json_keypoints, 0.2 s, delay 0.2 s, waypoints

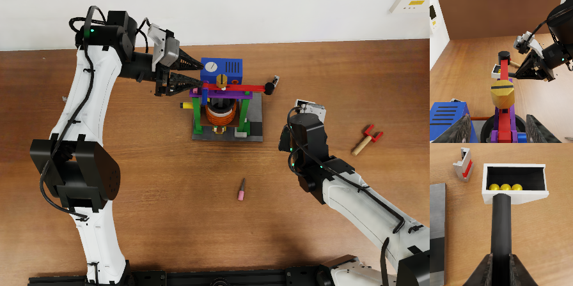R 376 -208 118, 75 -19 -64, -25 -97 -1, 14. L 440 53 274, -4 -97 -22, -100 5 -3, 45. Camera 70 30 787, 37 -2 -93, -3 -100 1
{"right": {"points": [285.9, -185.9, 194.0, 379.9, -191.9, 117.7, 371.5, -224.6, 117.4]}, "left": {"points": [445.3, 169.7, 300.9, 408.0, 54.3, 273.5, 472.6, 51.1, 275.4]}}

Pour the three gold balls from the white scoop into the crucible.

{"right": {"points": [249.3, -167.9, 204.4, 346.9, -166.3, 133.8, 345.0, -186.3, 133.7]}, "left": {"points": [446.0, 170.1, 301.2, 407.8, 54.8, 274.2, 473.2, 51.3, 276.0]}}
